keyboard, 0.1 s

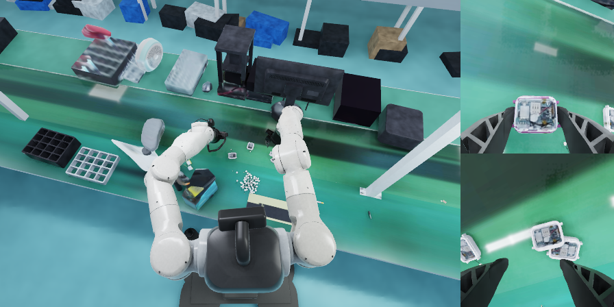R 192 1137 666, -20 98 -4, 76 13 -64, 59. L -83 1142 751, 32 82 48, 95 -29 -13, 44. Camera 1211, -2 87 49, 100 2 0

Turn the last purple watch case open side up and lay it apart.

R> f1 i1 q1 L> a2 f2 w1 i1 j1 x10
